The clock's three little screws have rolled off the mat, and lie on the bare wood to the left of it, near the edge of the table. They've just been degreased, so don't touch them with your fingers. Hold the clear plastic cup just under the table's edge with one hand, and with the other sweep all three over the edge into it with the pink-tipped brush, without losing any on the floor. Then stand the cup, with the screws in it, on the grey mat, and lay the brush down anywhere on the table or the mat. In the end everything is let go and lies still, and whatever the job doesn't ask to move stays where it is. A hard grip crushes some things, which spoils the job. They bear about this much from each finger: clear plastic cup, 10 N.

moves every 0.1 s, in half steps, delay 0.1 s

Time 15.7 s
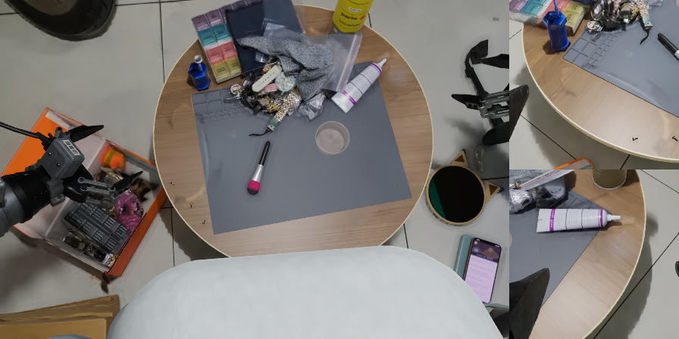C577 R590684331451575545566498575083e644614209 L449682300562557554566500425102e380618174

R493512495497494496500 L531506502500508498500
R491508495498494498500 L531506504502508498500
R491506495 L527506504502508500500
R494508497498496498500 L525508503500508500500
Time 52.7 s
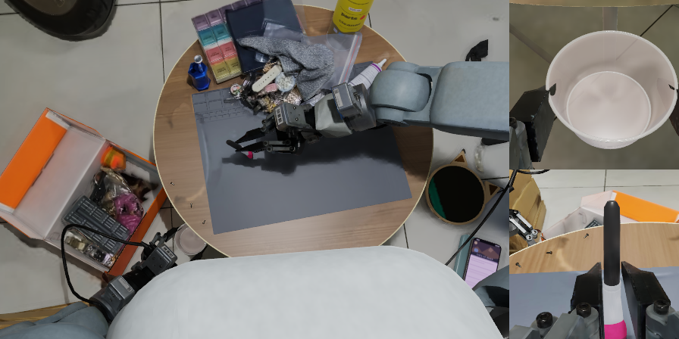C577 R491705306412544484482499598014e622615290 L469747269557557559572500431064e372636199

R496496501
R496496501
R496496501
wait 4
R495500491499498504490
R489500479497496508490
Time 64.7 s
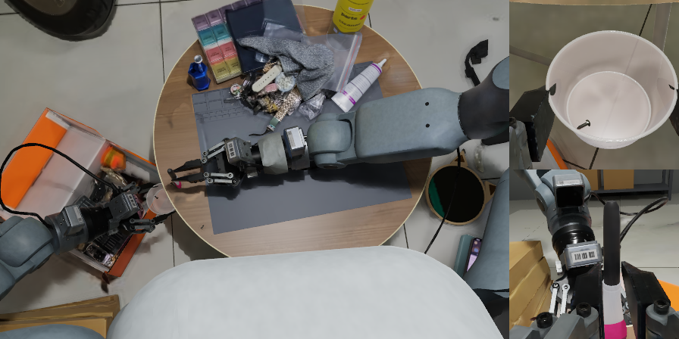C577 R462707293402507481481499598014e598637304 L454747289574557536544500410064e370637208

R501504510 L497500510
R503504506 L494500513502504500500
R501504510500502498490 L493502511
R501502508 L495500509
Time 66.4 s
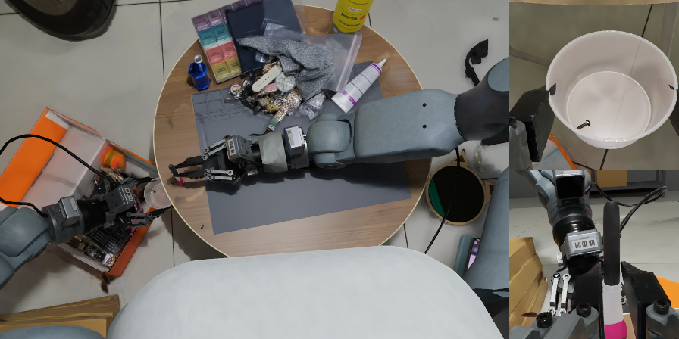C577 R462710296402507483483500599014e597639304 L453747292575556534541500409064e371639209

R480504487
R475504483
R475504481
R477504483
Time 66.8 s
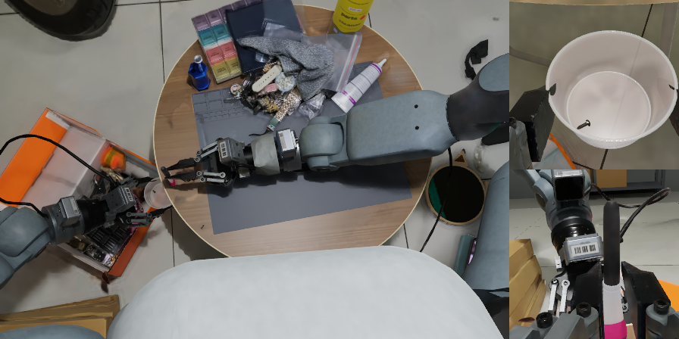C577 R457710294402507484484499599014e594640304 L453747292575556534541500409064e371639209

R477504481
R477506481
R477506481
R488494486
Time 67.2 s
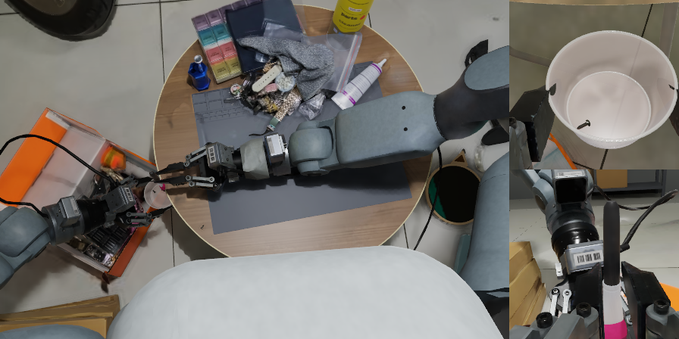C577 R453710292402507484484499599014e591640306 L453747292575556534541500409064e371639209

R497480490
R499472496
R500482498
R509492493 L505500493500498500500
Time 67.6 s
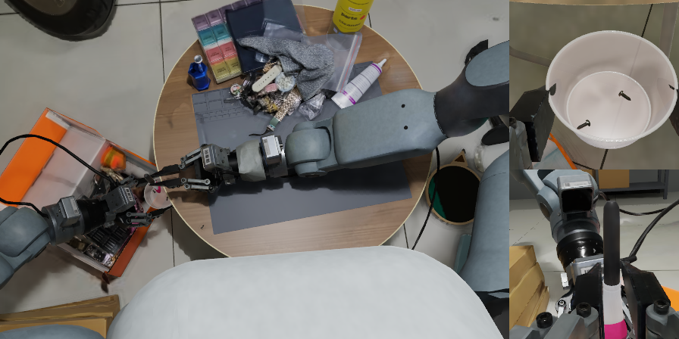C577 R452707291402508483483500599014e590639307 L453747292575556534541500409064e371639208

R520500487500496500490 L508500487500494500500
R528502482500492500490e508486501 L511500478498494500500
R528502484500492500490e508488501 L513500474498494500500
R528502484500494500490 L511500476498492500500
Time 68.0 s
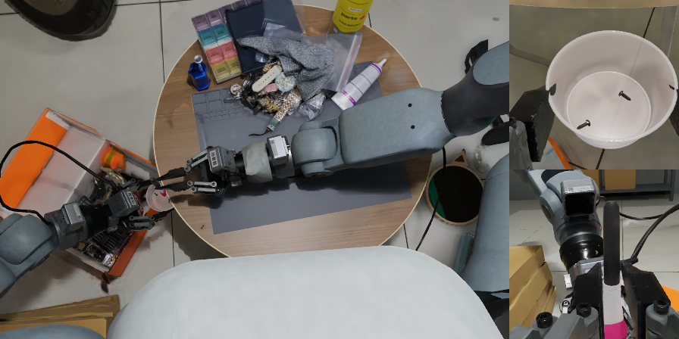C577 R455706288402507480480499598014e592637306 L454747290574556537545501410064e370637208

R528502484500494500490 L513502474498494500500
R528502482500492500490 L513500476498494500500
R520502487 L509500481
R520502487500496500490 L509502481498496500500
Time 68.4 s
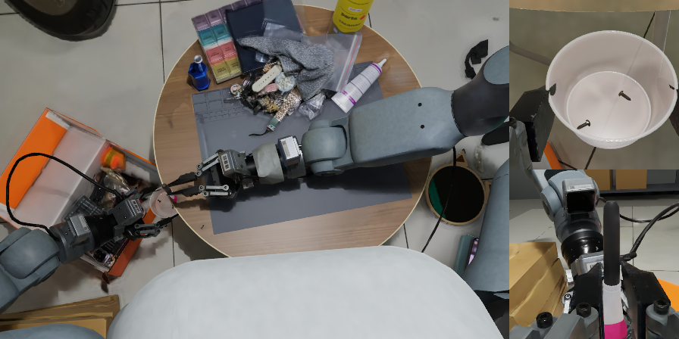C577 R460706286403507476476499597014e595635306 L456747287572556541549501413064e370635207

R524500483500494500490 L507502481498492500500
R528502482500492500490 L511502476498492500500
R528500482500492500490e523500489 L513502476498494500500
R528502484500494498490e526502486 L513500476498494500500
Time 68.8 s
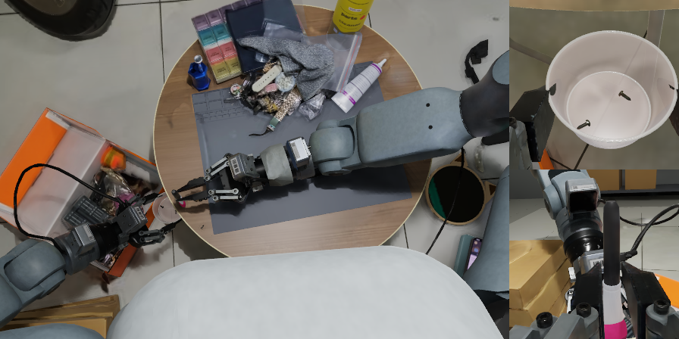C577 R465706283404507472472499596014e597634305 L458747284570556544553501415064e370634206

R526500484498494500490 L511500476498494500500
R524500481498494500490 L513502476498494500500
R520502487500496500490 L509502481
R520506485500494500490 L513502478498492500500
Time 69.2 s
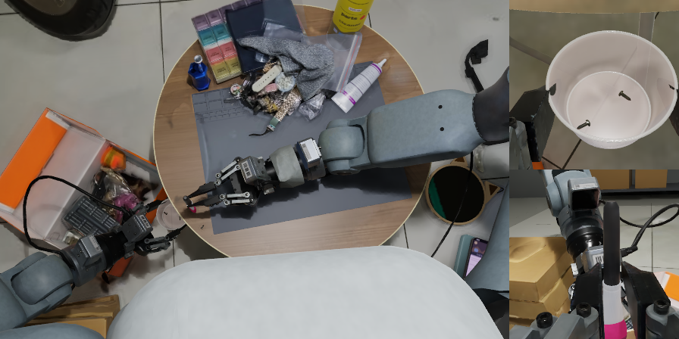C577 R470706280405507468468499595014e601634303 L460747281568556547557501418064e370633206

R518508483500494500490 L515502478498490500500
R520512487e515508490 L520502469498492500500
R520510485500496500490e516510488 L517502475498492500500
R514508486498494500490 L515504476498492500500
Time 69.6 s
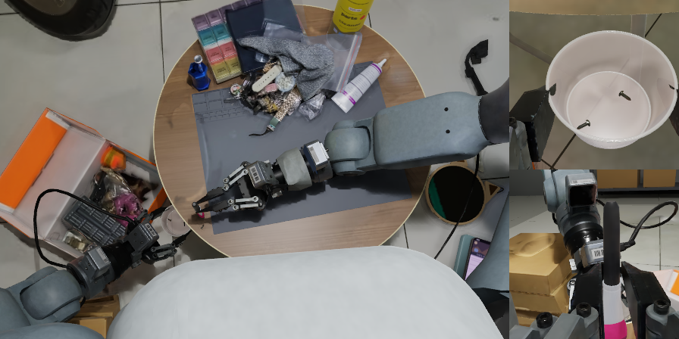C577 R474707277407507465465499594014e603634302 L462747278564556552562501422064e370633204

R511506488 L513502478498492500500
R509506493 L511504480498494500500
R507504493 L512502484498496500500e506506483
R501500496 L510504484498496500500
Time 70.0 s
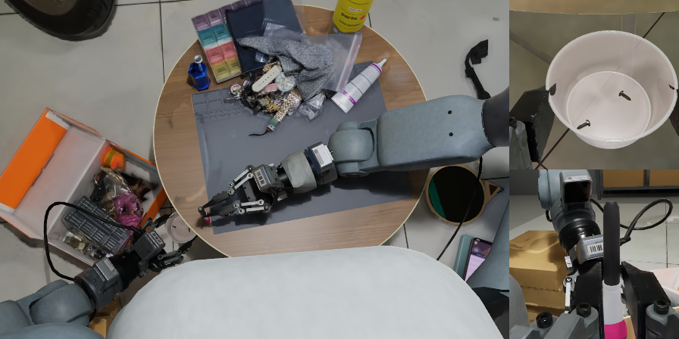C577 R476708276407507463463500593014e604635301 L465747274562556555566501425064e370634202

L508500487498494500500
L507502489
L509502489498496500500
L507502489
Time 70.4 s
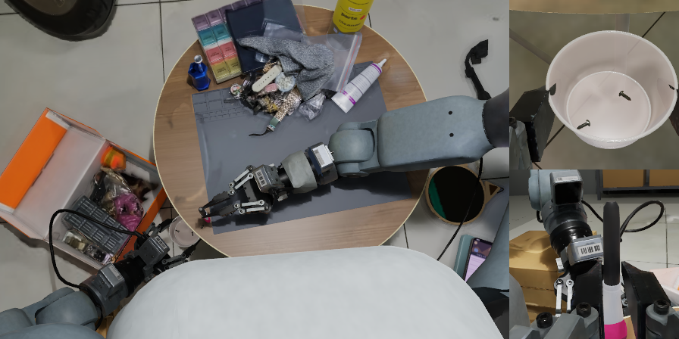C577 R476708275407507463463500593014e605635300 L466747273560556557568501427064e371635200

L508502487498496500500
L507502489
L508502487498496500500
L506502487
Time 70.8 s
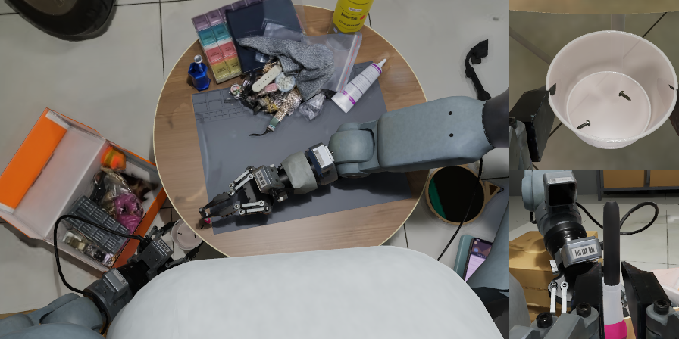C577 R476708275407507463463500593014e605635300 L468747271559556558570501428064e372635199

L508504485498496500500
L506504487
L506502487498496500500
L507502489
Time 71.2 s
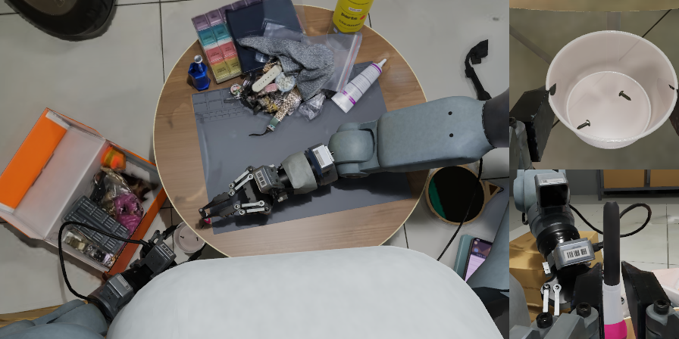C577 R476708275407507463463500593014e605635300 L469747270558556560572501430064e372636198

L507502489
L501502494
L499502496
L499504496
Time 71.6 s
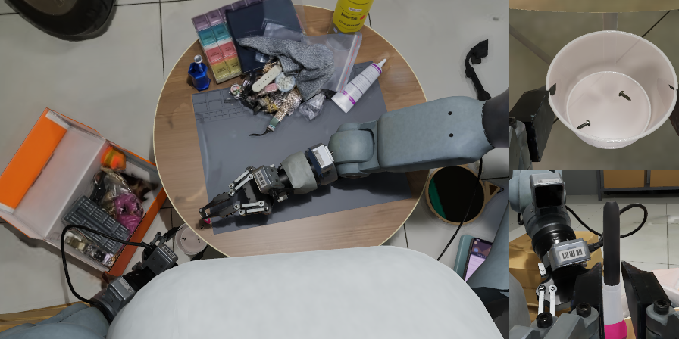C577 R476708275407507463463500593014e605635300 L470747269557556560572500431064e373637197

L499504496
L499502496
L499502496
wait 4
R502510500
R504520499
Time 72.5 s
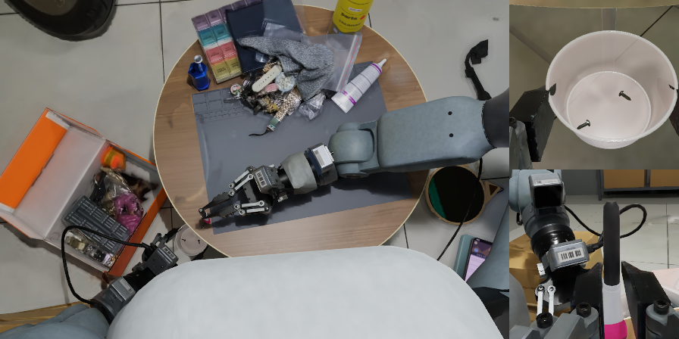C577 R476708275407507463463500593014e605636300 L470747268557557560572500431064e373637197

R502518500
R498510498
R491506491
R488506486
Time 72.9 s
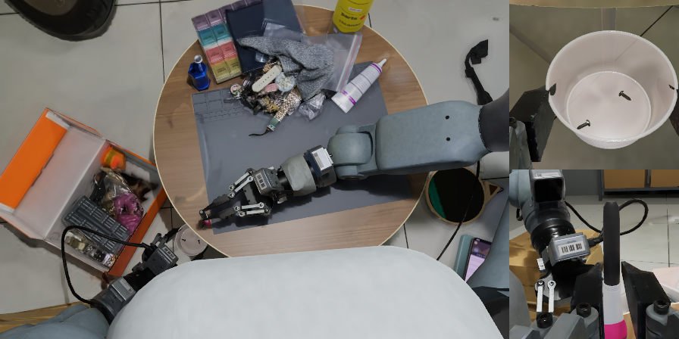C577 R476710274407506463463499593014e604638300 L470747268557557560572500431064e373637197

R487506480
R487506478
R487506476
R487506476
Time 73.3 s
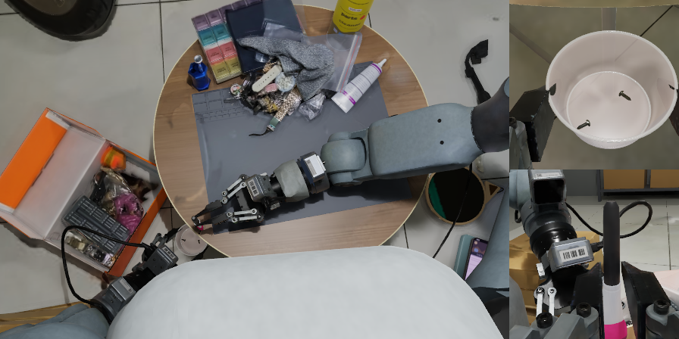C577 R472710271407506463463499593014e602639301 L469747268557557560572500431064e373637197

R487506478
R489506477
R494488485
R499468490
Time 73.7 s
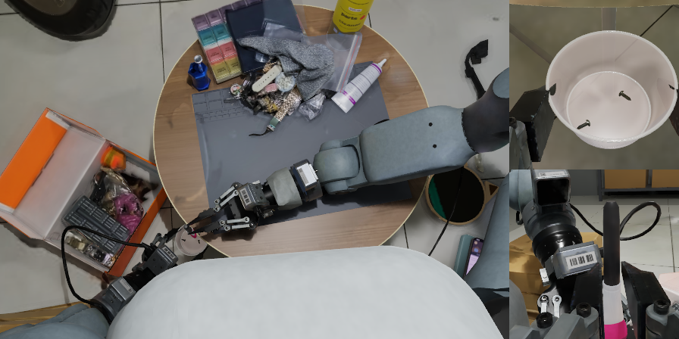C577 R469710268407506463463499593014e600638302 L469747268557557560572500431064e373637197

R521472521505502489490
R545488544507506481490
R554492553509510479490
R555492549507508477490
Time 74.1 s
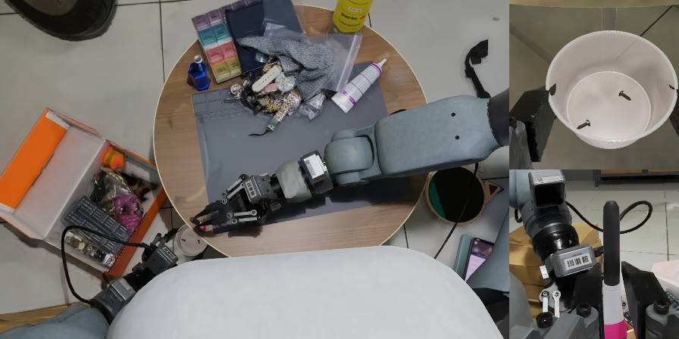C577 R474707272407516466465500594014e606629301 L469747268557557560572500431064e373637197

R553492549507508477490
R549492548509508481490
R532494528504506487490
R525496523503504490490
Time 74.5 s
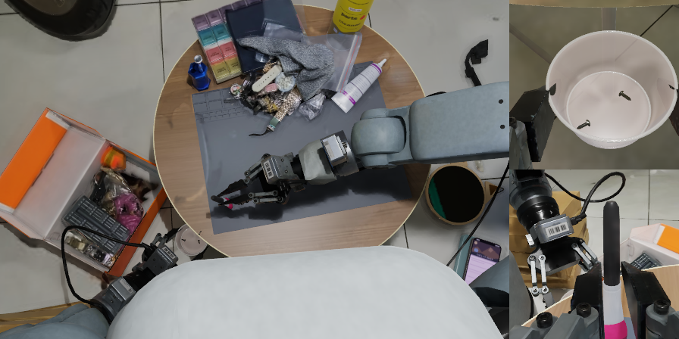C577 R484706282409531472470500596014e614617297 L469747268557557560572500431064e373637197

R527498522505504489490
R526496527505504489490
R523498519503504492490
R518498516503504494490e520490481
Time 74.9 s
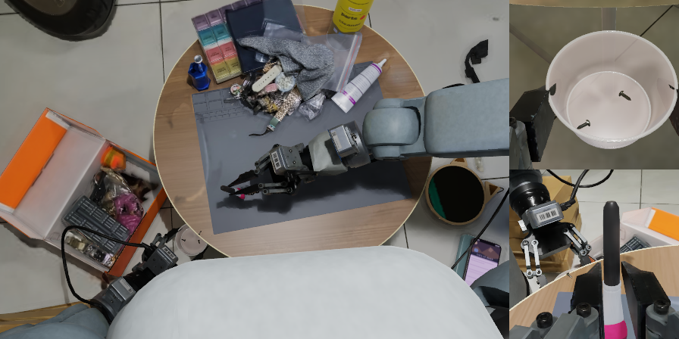C577 R489705286411538475473500596014e618612294 L469747268557557560572500431064e373637197

R516500512501502494490e518494483
R510496511501502496490
R510496515503502495490
R510496513501502496490
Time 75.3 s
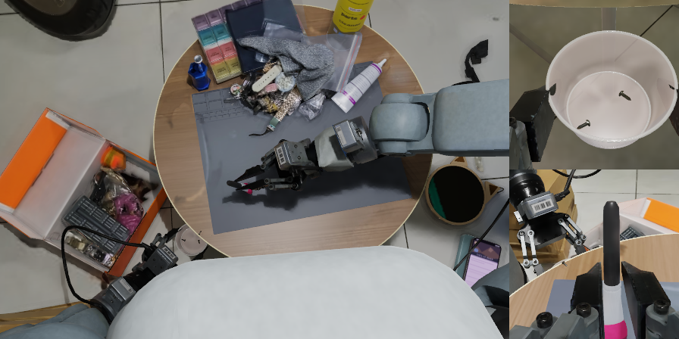C577 R492705288412542477474500597014e620610291 L469747268557557560572500431064e373637197

R512498512501502496490
R509500507
R505502503
hold
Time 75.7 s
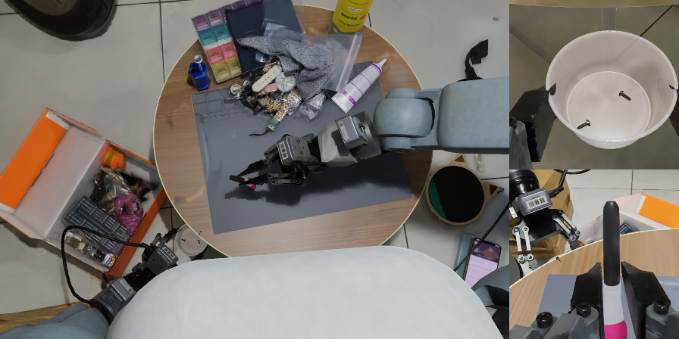C577 R493704290413543478475499597014e621609290 L469747268557557560572500431064e373637197

R504502499
R504502499
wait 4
R491500491499498504490 L502500498500498500500
R481502482497496510490 L504500497
